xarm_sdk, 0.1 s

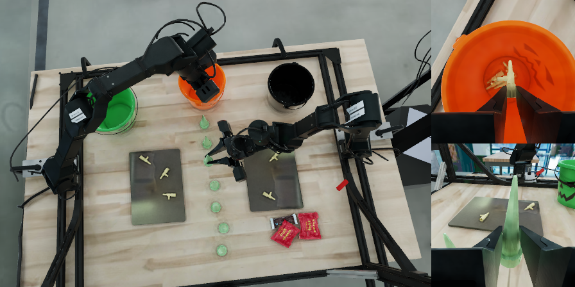R 5 0 102, -17 95 -26, 98 18 0, 17. L 257 0 127, 15 -28 -95, -88 -48 0, 9. Camera -194 -6 1035, 25 -2 -97, -11 -99 -1
right.set_servo_cartesian([5.5, 0.3, 101.5, 179.4, -74.7, 100.6])
right.set_gripper_position(182)
left.set_servo_cartesian([256.7, -0.1, 127.3, 179.9, -18.5, -61.1])
left.set_gripper_position(94)

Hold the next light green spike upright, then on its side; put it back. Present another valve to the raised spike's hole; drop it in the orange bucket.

right.set_gripper_position(0)
left.set_servo_cartesian([257.5, -2.7, 114.2, 179.8, -17.3, -61.0])
left.set_gripper_position(0)
